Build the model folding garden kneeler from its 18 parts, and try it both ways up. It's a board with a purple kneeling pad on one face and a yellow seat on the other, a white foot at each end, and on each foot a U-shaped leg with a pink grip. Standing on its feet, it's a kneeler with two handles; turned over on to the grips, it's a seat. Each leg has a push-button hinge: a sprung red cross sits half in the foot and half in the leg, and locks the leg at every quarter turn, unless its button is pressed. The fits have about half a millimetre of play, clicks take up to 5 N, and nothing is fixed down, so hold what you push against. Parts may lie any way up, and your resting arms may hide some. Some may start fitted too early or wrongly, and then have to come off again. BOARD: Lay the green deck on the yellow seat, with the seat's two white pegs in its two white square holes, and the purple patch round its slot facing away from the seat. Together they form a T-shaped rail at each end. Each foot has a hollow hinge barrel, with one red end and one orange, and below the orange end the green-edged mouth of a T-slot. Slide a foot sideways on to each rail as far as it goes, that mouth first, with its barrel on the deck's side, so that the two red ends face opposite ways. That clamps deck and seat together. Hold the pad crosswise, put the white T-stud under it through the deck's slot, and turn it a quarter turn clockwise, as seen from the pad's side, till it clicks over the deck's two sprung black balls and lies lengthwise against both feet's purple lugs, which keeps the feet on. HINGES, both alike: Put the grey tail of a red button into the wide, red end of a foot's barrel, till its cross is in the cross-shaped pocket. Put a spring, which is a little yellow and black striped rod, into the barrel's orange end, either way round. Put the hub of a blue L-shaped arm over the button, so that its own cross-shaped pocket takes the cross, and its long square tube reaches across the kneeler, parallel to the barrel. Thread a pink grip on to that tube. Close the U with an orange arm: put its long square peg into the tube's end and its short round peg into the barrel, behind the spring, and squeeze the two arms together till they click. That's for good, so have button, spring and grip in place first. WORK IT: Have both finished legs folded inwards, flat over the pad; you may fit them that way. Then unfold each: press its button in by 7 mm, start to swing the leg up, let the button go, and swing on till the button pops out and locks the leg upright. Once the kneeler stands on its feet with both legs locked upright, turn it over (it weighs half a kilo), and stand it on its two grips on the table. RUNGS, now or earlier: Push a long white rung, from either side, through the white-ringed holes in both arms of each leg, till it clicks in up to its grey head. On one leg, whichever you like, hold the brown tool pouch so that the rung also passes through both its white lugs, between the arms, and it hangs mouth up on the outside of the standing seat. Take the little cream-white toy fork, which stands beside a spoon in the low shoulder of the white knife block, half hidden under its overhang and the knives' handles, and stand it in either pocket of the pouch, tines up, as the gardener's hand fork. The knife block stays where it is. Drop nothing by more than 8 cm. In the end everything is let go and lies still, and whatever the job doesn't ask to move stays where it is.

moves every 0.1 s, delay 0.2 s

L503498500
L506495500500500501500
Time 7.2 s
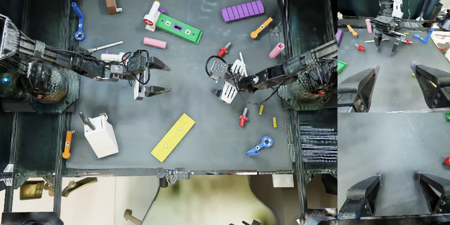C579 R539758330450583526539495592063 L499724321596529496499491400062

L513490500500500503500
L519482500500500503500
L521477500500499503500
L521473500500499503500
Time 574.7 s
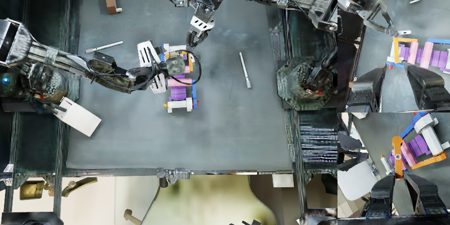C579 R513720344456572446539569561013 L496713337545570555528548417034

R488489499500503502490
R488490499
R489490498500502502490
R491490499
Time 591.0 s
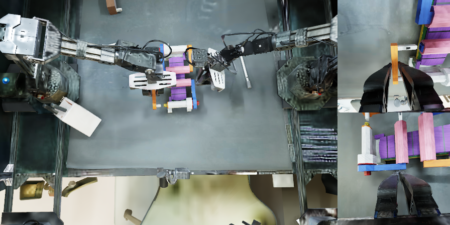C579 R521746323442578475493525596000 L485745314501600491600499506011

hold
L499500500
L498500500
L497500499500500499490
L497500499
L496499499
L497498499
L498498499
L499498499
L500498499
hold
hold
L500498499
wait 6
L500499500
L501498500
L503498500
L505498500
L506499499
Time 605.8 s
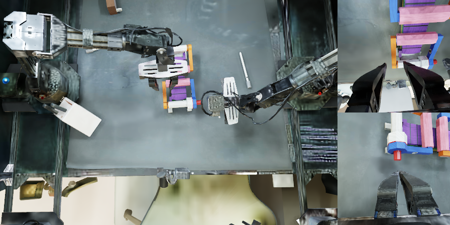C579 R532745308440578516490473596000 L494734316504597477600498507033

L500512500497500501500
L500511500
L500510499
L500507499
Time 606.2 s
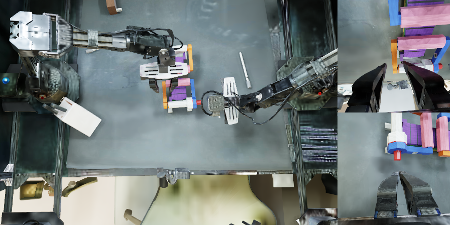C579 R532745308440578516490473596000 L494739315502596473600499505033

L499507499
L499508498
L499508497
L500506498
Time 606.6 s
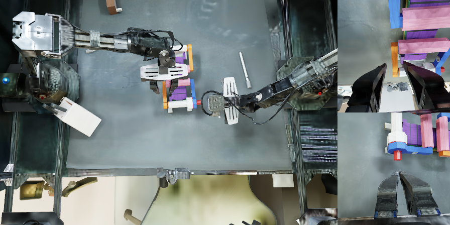C579 R532745308440578516490473596000 L494742315502596473600499506033

L499503498
L499501498
L499501498
L499501499500500500467
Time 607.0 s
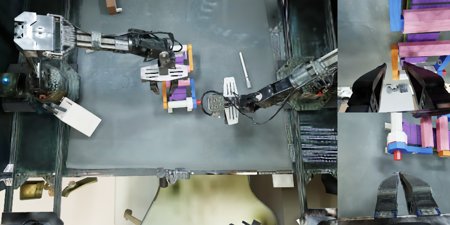C579 R532745308440578516490473596000 L494744315502596473600499507033

L500500499500500500467
L499500498500501500481
L499500498499501500490
L500500499500501500490
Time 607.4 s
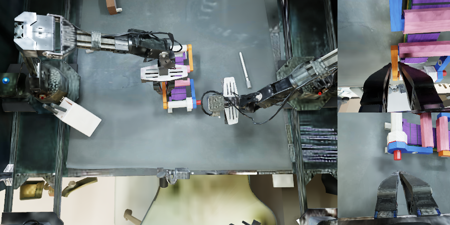C579 R532745308440578516490473596000 L494744315502596473600499507011

L500500499500500500490
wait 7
R499500500
R497500499 L499499499501500501490
R495501498 L500499500503500500490
R493501498501501500500 L500498500504500500490
R491500497 L500498499504501500490
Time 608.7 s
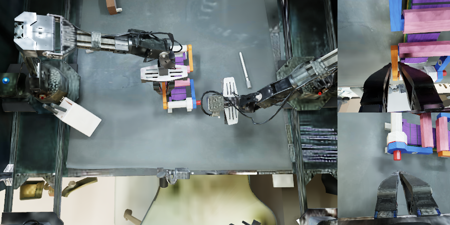C579 R531745308440578516490473596000 L494744315502596473600500507011

R490501497501501501500 L501498500504501500490
R490501497 L501498500
R491500497 L501498500
R492499498
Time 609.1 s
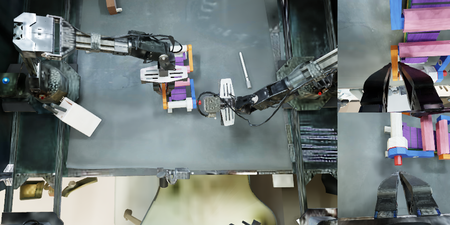C579 R529746307440578517492473596000 L494744315502597476600500506011

R492500499
R494500500
R494499500
R492498500 L502499500
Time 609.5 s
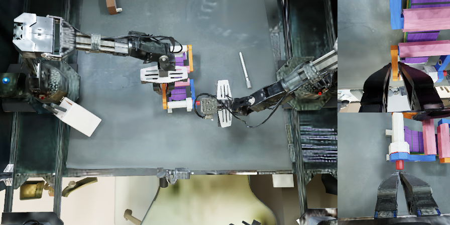C579 R526746306440578517492473596000 L494744315501597477600500506011

R493499501
R494499502
R494499502
R495499502
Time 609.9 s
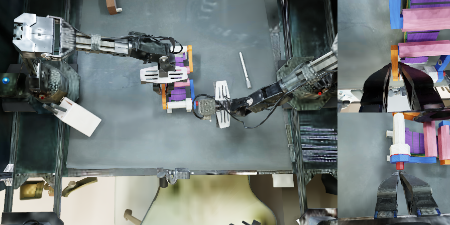C579 R525746306440578517492473596000 L493744315501597478600500505011

R495498502
R496498502
R497498502
R497498502
R496498502
R497498502
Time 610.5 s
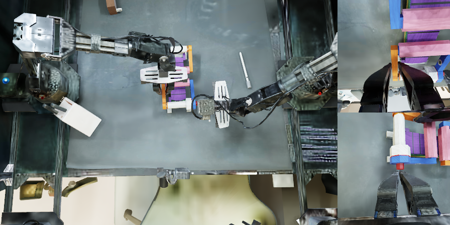C579 R525746306440578517492472596000 L493744315501597478600500505011

R497498502
R498499502
R499499501
R498499501
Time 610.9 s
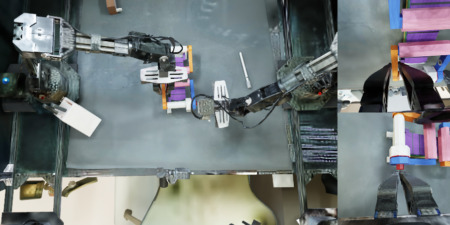C579 R524746306440578517492472596000 L494744315501597478600500505011

R498499501
R499499502
R499499502
R499499502
R500499502 L500498500503499500490
R499499502 L500497500507500500490
R499499502 L500495500514500500490
R499499502 L500492500520501500490
R499499502 L500490499523502499490
R499498502 L500489499524503499490
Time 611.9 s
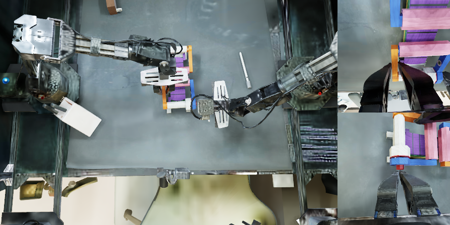C579 R524746305440578517492472596000 L494743314500599487600501507011

R500499502 L500488498524503500490
R501499502 L500488497524502500490
R507499502 L500490497524502500490
R513499502 L500489497524503500490
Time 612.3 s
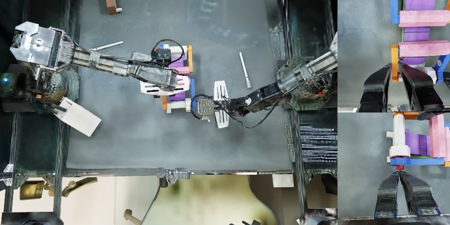C579 R524746305440578517491472596000 L494741314498599515600501508011

R520499502 L500490496525503501490
R526500501 L500490496525503501490
R524501499 L499491496525503501490
R521503497 L498491497526502501490
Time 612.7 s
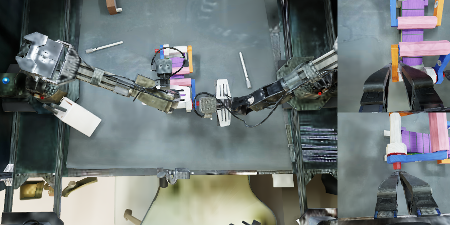C579 R526745307439577518493472596000 L494738312497591541600500508011

R516504497 L498491496526502502490
R512504498 L498492495526502502490
R509504497 L498493495526502502490
R509504497 L498493495526502502490
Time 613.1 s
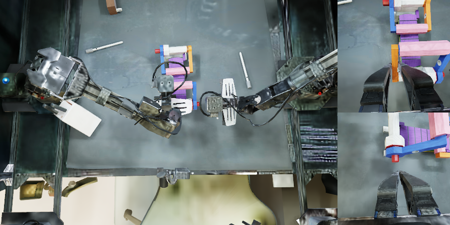C579 R530745307439577518493472596000 L495736310496576565600499507011

R509504497 L498493494525502502490
R509505497 L497494493526501502490
R506503498 L497495493525501502490
R504501499 L498496493525501502490
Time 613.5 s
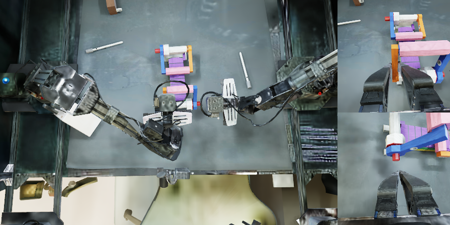C579 R531745307439577518493472596000 L495735308495555583600499507011

R503501500 L498496494521501502490
L498496496517501501490
L497498497513501501490
L497498498511501501490
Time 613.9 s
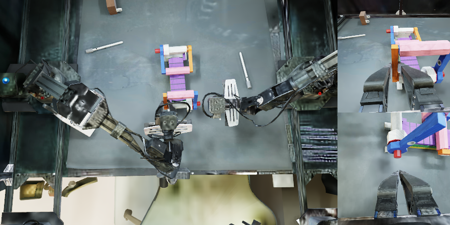C579 R532746307439577518492472596000 L495734305494533594600499506011

L498498498511500502490
L498498499510500502490
L498498499509500502490
L498498500507500502490
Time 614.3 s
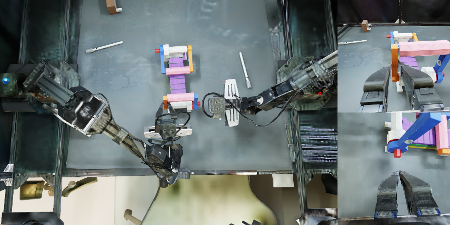C579 R533746307439577518492472596000 L495734304495522598600499506011

L498498501503500502490
L497498502500500502490
L498498503498500502490
L498498504496500502490
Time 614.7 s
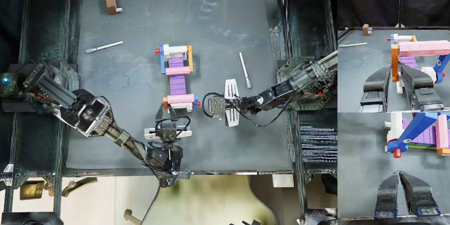C579 R533746307439577518492472596000 L495734303495517598600498506011

L497498504495500502490
L498498503496501501490
L497498502
L497498502
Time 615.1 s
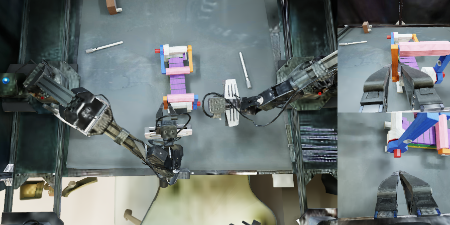C579 R533746307439577518492472596000 L495734304494521598600499506011

L497498502
L498498502
L497498502
L497498502
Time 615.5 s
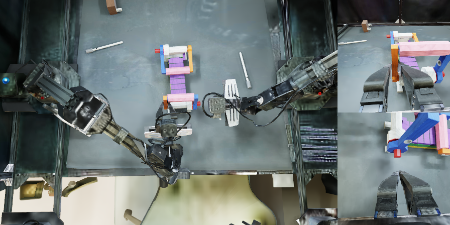C579 R533746307439577518492472596000 L495734304495523597600499506011

L497498502
L497498502
L497498501502500501490
L497498501503500501490
L498498500506500501490
L497498499508500502490
L498498499509500501490
L498498499508500501490
L498498500505499502490
L498498501502499502490
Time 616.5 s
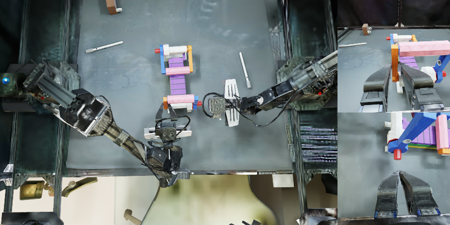C579 R533746307439577518492472596000 L495734303495517598600499505011

L498498502500499502490
L499498502499500501490
L498498502
L498498502
L498498502
L498498502
L498498502
L498498502
L498498502
L498498502
R499490501499503500534 L498498502500499502514
R498479503498505500534 L498498501500499501510
R497466505497509501525 L498498502500499501508
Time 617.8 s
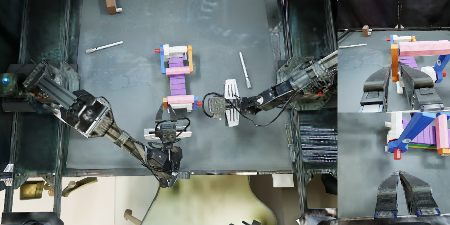C579 R533746307440578518493472596004 L495734303495515599600499505012

R495459506496512501506 L499496502
R495458507496514501500 L499496502
R494458509496515501500 L500495502
R493457511496517501500 L500496501
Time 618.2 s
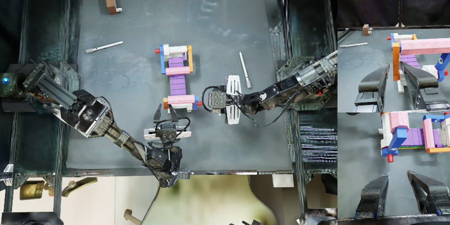C579 R532735308442578522503475597033 L495735303495516599600500505021

R493463511496515501500 L500497501
R494464514496516501500 L501496496
R492461516496518501500 L501496491
R493469513497514501500 L501497491
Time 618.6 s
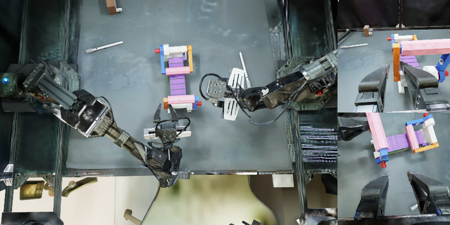C579 R531723311446579529521479596033 L494734303494515599600501506021

R492471515496515501500 L501495483
R491470517495518501500 L501494475499502500500
R490473520495521501500 L500482479499504500479
R490479520496520501500 L499472486498506501479
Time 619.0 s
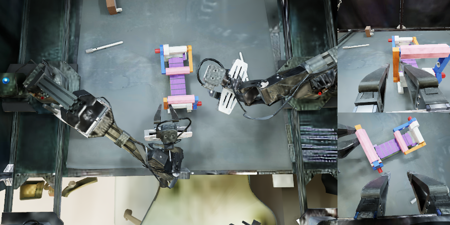C579 R529712315452581535538484591033 L495731301493516598600500507021

R491485516497515500500 L500471494498505500492
R492489515497513500500 L499465501497505499500
R492491515497514500500 L498464506497506500500
R491492516497515500500 L497460509496507500500
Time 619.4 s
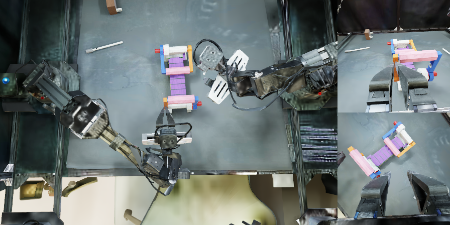C579 R527705321459582540557489581033 L495723298497517598600502503000

R493495512498510500500 L498472505497506500500
R493497512498510501500 L497474508497506500500
R493499513498512501500 L496472512496508501500
R492500516498514500500 L496465516495509501500
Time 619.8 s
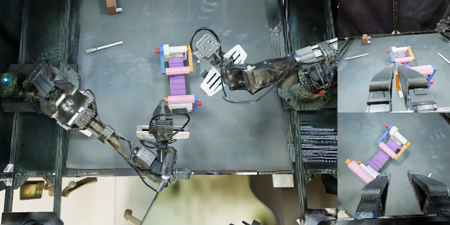C579 R525703325465584542568492572033 L493711301503521598600503496000

R493500512498510500500 L498475511497506500500
R494502511498510500500 L497480515497507501500
R493505512498512500500 L496480522496508502500
R492507515497514500500 L494475528495510501500
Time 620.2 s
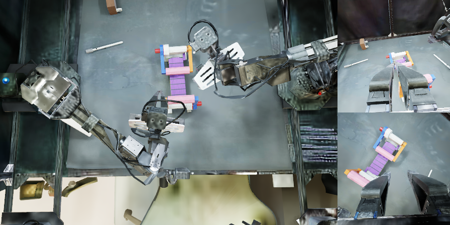C579 R524703328471585544578494563033 L491701306511526596599504488000

R494505512498510500500 L497483520497506500500
R494508512498510500500 L496491522496508501500
R493511513498512501500 L494496527496510503500
R492514514497514501500 L492495534494512503500
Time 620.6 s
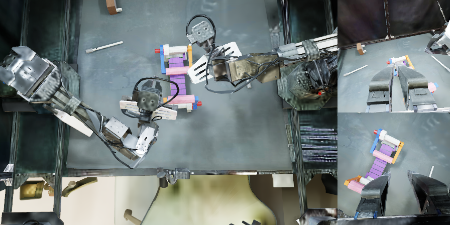C579 R522706332477586545586496552033 L489693314519531593598504479000

R493518515497515500500 L492504536494511502500
R493521514497515500500 L492514535494512503500
R493522513497515501500 L492520534494512503500
R493526512497514501500 L493528531494511503500
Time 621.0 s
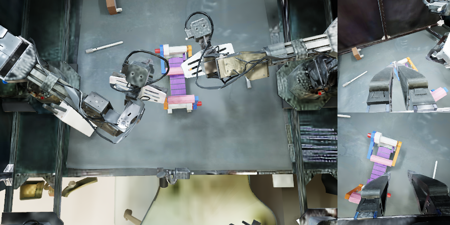C579 R520712335485588545593497537033 L484691326530537588594504466000

R493529512497514501500 L494533528495510503500
R495532511497514500500 L496537524496510504500
R498523509498509499500 L499527515497507503500
R499523509499506499500 L499529513498506502500
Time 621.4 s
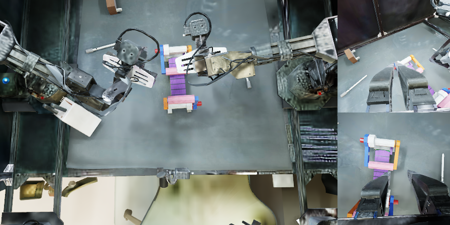C579 R518721338491590544598500520033 L480698338540544580589503454000

R500526510499505499500 L499534513498507502500
R500530511499506499500 L498541517497508503500
R501522510499505498500 L499530512497505503500
R502515508 L500532509498505502500
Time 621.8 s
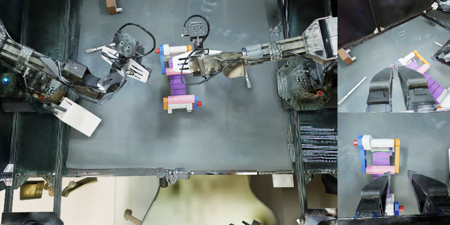C579 R517729340494591542599501511033 L478707344546548575585503447000

R502511508 L500537509497506502500
R501510507 L499545512497507503500
R502508506 L499533509498504503500
R503505506 L499535506498504503500
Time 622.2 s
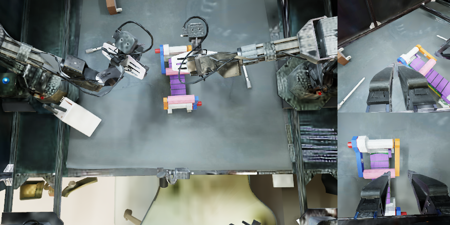C579 R517733341496591541600501508033 L477717348550551570581501441000

R502503505 L500542506498505504500
R502503506 L499546507498505504500
R502503506 L498539506499504504500
R502503505 L500534503499504504500
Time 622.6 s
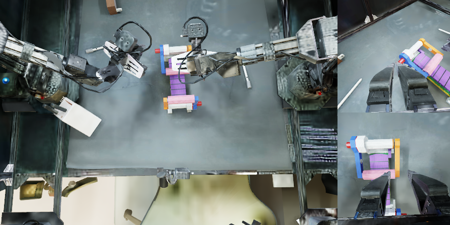C579 R517734342496591541600500508033 L476727352554552566578499437000

R502502504 L502532502499503504500
R501501502 L502530502499502505500
R501501502 L501527502499502504500
L500524501499501504500
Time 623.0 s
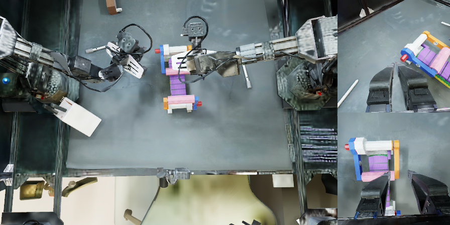C579 R517735343497591541600500508033 L476735353556554563575499434000

L499523501499501504500
L500520500499500504500
L501518500500500504500
L502516500500500503500
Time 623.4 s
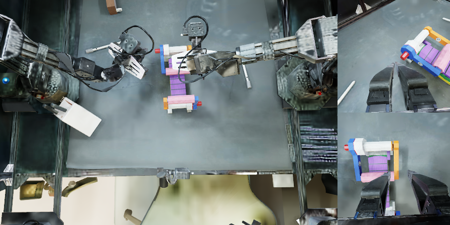C579 R518735343497591542600500508033 L477740354557554561574499433000

L505513500
L505512501
L504511500
L504509499
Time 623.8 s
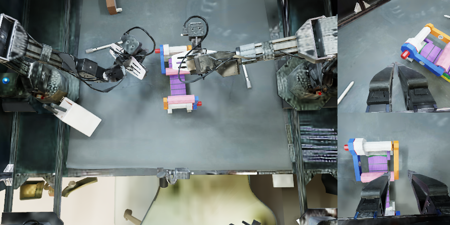C579 R518735343497591542600500508033 L478742354557555561573500432000

L503509498
L503509499
L503509499
L503509499
L501506499
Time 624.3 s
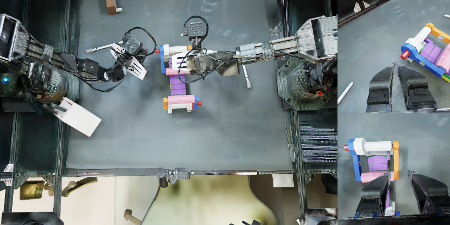C579 R518735343497591542600500508033 L478742354557555561573500432000

L500504499
hold
hold
hold
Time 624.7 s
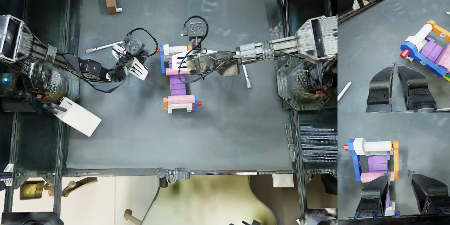C579 R518735343497591542600500508033 L479744354556556561574501432000

hold
R499504501501500500500
R499508502
R498515505503499500500
R498518506503499500500
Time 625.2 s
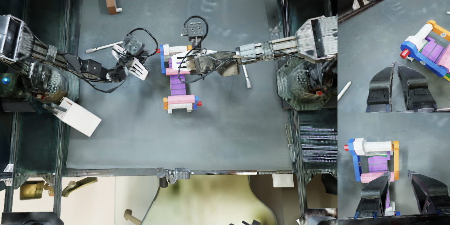C579 R518735343497591542600499508033 L479744354555556561574501433000

R498516505
R499514505
R500511505
R500510505501501500500
